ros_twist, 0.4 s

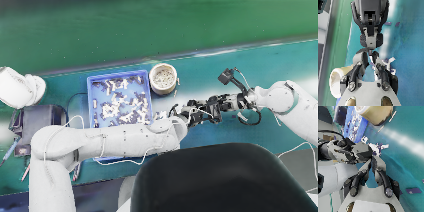R 354 -190 90, 14 81 -57, 49 -56 -67, 1. L 355 -166 85, 45 -69 -57, -87 -18 -47, 10. Camera 184 29 978, 21 -3 -98, -15 -99 0

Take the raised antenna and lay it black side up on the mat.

right_twist: {linear: {x: 0.001, y: -0.003, z: 0.002}, angular: {x: -0.01, y: -0.01, z: 0.00}}
right_gripper: {position: 0.000}
left_twist: {linear: {x: 0.000, y: -0.001, z: 0.001}, angular: {x: -0.01, y: 0.00, z: 0.00}}
left_gripper: {position: 0.025}
